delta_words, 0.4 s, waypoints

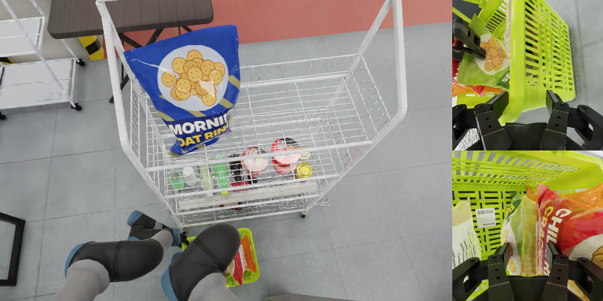R -29 1457 107, 51 85 8, 85 -52 13, 48. L -199 1494 184, 75 57 -33, -63 77 -9, 50. Camera 1651, 0 91 42, 100 -1 0

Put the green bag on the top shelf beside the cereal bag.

R right 1 up 2 away 1 open 1 L right 0 tipaway 0 close 1
